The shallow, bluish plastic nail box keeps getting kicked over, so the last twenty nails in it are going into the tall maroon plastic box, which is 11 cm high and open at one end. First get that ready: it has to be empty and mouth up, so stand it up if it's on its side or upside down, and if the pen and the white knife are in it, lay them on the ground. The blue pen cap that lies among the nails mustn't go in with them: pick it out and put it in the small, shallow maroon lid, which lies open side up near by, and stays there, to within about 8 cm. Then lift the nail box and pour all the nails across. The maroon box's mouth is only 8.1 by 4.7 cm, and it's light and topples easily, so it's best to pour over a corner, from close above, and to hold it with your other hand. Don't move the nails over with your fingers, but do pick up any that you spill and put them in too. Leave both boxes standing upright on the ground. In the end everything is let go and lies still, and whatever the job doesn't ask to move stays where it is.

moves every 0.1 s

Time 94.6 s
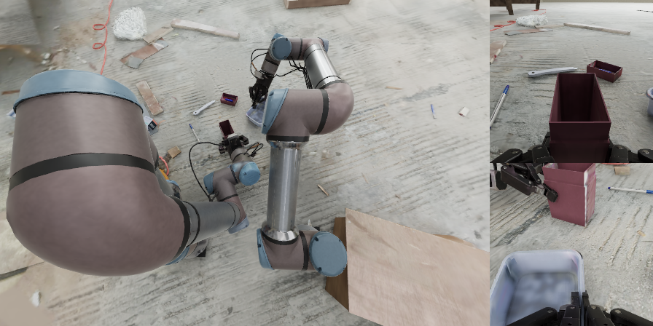C570 R507678395462575445424509564005 L478673348469554578593500537054

R500500500500500500527 L500500500500500500531
R500501500500500500527 L500500500500500500531
R500502499500500500527 L500500500500500500531
R500498499500500500520 L500493500496500498523
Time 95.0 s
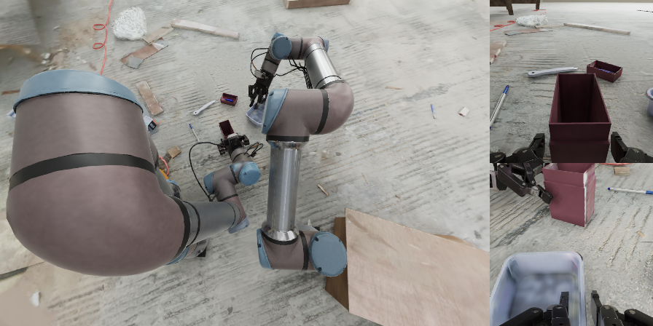C570 R507677395462575445424508564029 L478673348469554578593500537080

R500493499499500500505 L500486500492500497509
R500485499 L500474500486500494500
R500477499 L500464500481500492500
R500471500 L501455499477500490500
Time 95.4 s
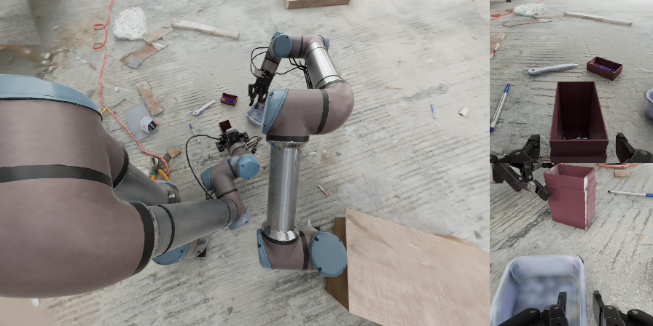C570 R507675394462574444424509564031 L478668348471563572593500537084

R500466501 L501449497474500489500
R500465501 L502447494472500488500
R500465501 L502447492471500488500
R500466500 L503449489471500487500
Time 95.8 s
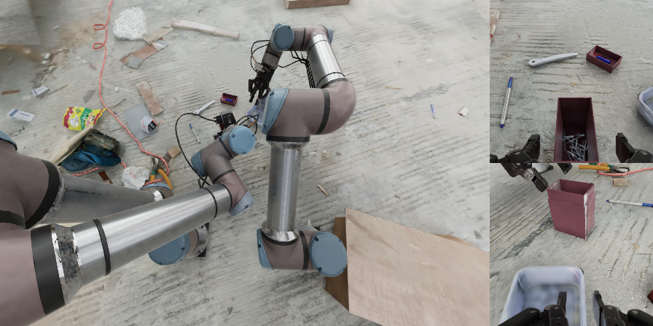C570 R507668394462574444424509564031 L478657347477580555593501537084

R500467500 L503450487470500487500
R500468500 L504451486471500487500
R500469500 L505452486471500488500
R500476500 L504464489478500491500
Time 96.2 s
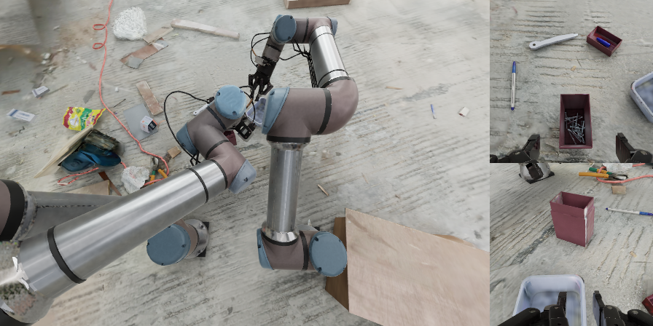C570 R507661394462574444424509564031 L479646344486593534593500537084

R500483500 L502475493485500494500
R500490500 L501485496492500496500
R500494501 L500492498496500498500
R500496501 L500496499
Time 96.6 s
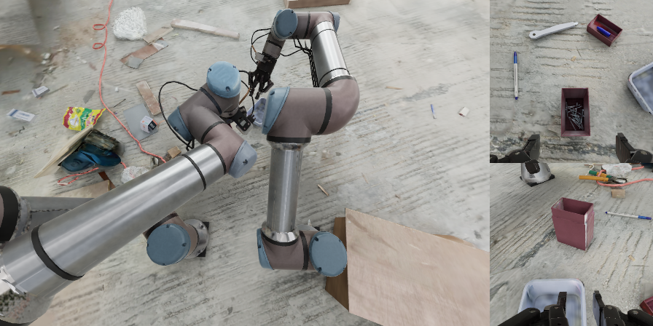C570 R507657394462574444424509564031 L480641343490596525593500537084

L500498500
hold
hold
hold
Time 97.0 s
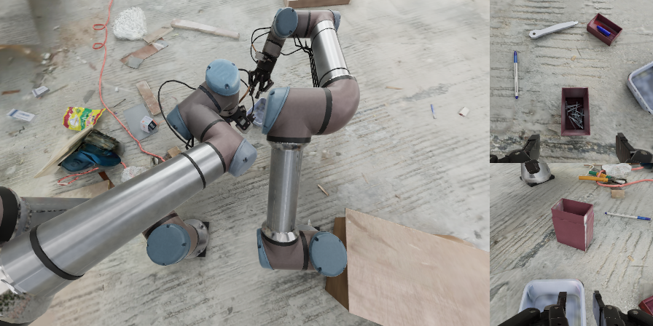C570 R507657395462574444424509564031 L480640342490597524593500537084

hold
hold
hold
hold
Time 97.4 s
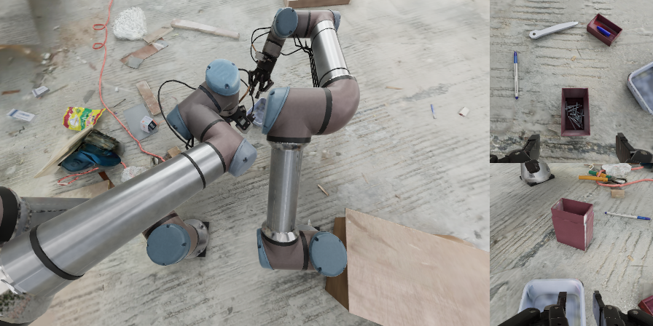C570 R507657395462574445424509564031 L480640343490597524593500537084

hold
hold
hold
hold
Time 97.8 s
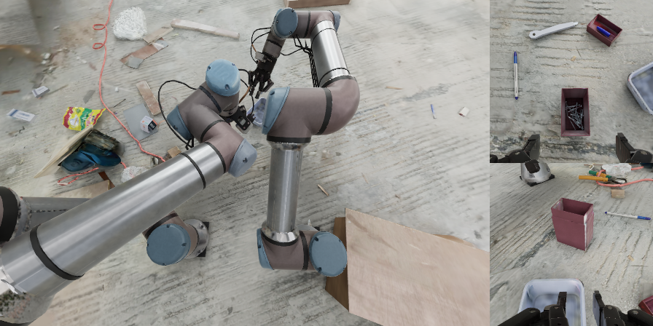C570 R507657395462574445424509564031 L480640343490597524593500537084

hold
hold
hold
hold
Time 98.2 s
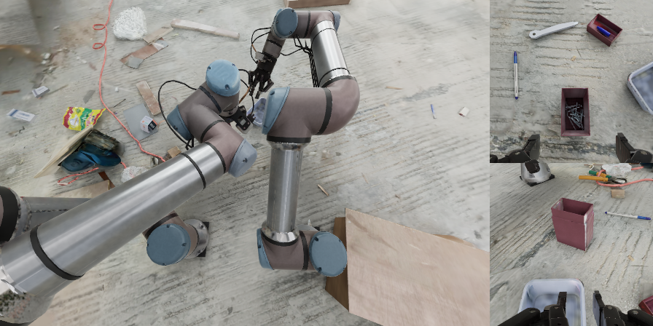C570 R507657395462574445424509564031 L480641343490597524593500537084

done
